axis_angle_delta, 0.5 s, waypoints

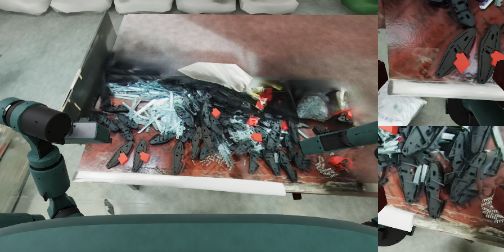R 397 -393 143, 26 5 -97, 20 -98 0, 86. L 419 302 154, 26 0 -96, 1 -100 0, 86. Base. Head 0 60. Camera 166 -2 684, 50 0 -87, -1 -100 0

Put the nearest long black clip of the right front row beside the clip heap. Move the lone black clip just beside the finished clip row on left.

right position: -0.4 0.1 -1.0; rotation: -0.18 0.84 0.51 3.0; gripper: 4.6
left position: 0.1 -1.3 -0.4; rotation: 0.04 0.80 -0.60 0.5; gripper: 5.6
base: 0.0 0.0 0.0
